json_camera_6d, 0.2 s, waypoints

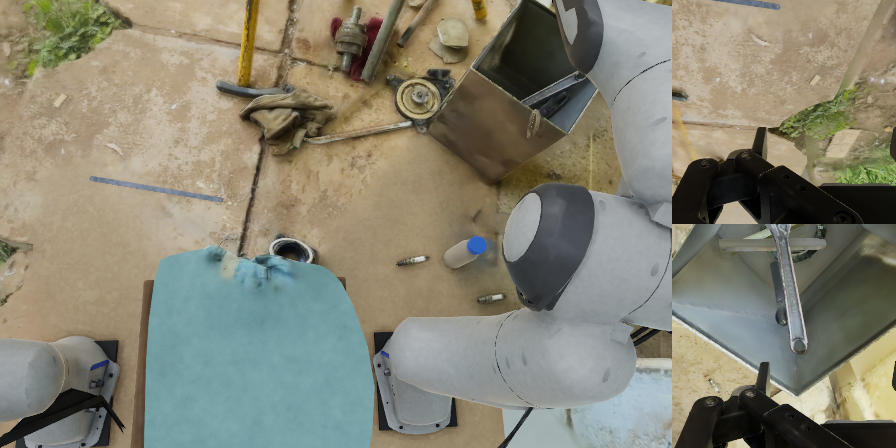R 445 -362 806, 17 18 97, -12 -97 20, 88. L -565 -135 645, -11 -22 97, -99 -2 -12, 87. Camera 1029, 11 -27 -96
{"right": {"position": [0.445, -0.362, 0.806], "rotation": [-0.977, 0.152, 0.148, -0.120, -0.971, 0.205], "gripper": 0.088}, "left": {"position": [-0.565, -0.135, 0.645], "rotation": [-0.042, 0.975, 0.219, -0.993, -0.016, -0.119], "gripper": 0.087}}

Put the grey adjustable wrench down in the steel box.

{"right": {"position": [0.433, -0.362, 0.805], "rotation": [-0.984, 0.145, 0.105, -0.120, -0.969, 0.217], "gripper": 0.088}, "left": {"position": [-0.565, -0.135, 0.645], "rotation": [-0.042, 0.975, 0.219, -0.993, -0.016, -0.119], "gripper": 0.088}}
